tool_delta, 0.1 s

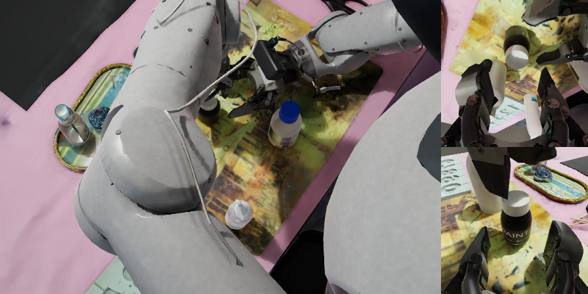R 4 938 410, -90 11 -41, -41 0 91, 70. L -23 875 393, 0 100 0, 100 0 5, 52. Camera 988, 0 95 32, 100 0 0

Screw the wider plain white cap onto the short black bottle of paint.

R505500480500500500501 L501501481499500500501
